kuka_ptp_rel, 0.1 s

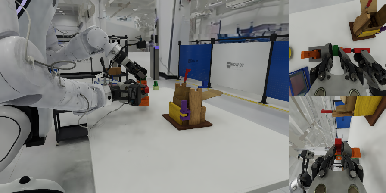R joints -74 -65 20 -89 16 -24 -55, 414 -48 113, 98 17 3, 2 5 -100, 18. L joints 69 -71 -42 -114 79 37 -63, 443 45 152, 74 -21 -64, -25 -97 3, 15. Camera 161 -746 267, 33 91 -24, 94 -34 0

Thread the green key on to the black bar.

R: PTP_REL {A1 0.03, A2 -0.30, A3 -0.02, A4 0.19, A5 -0.11, A6 0.11, A7 -0.04}
R: GRIP(0.0)
L: GRIP(0.0)
